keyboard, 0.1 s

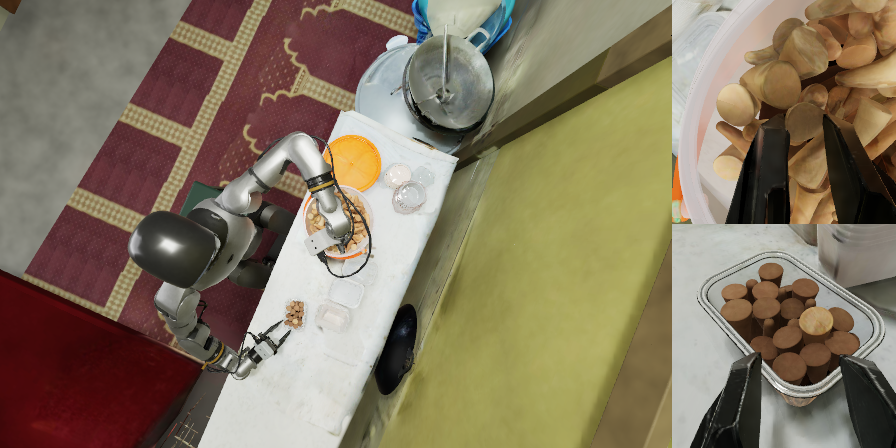R -168 984 -300, 67 44 59, 66 0 -75, 36. L 8 856 -12, 1 97 -23, -47 21 86, 15. Camera 1035, 0 100 4, 100 0 0

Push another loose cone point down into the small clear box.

R> x1 L> r6 x6
